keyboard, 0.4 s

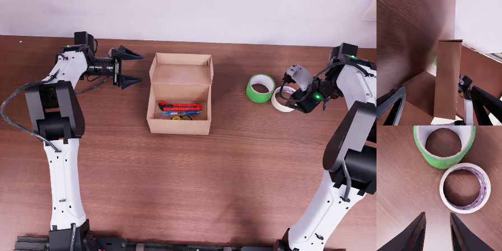R 324 715 441, -28 92 27, 73 2 68, 31. L -169 717 574, 93 30 19, 20 -88 44, 80. Camera 802, 0 89 45, 100 0 0

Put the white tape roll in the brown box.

R> a5 f18 w11
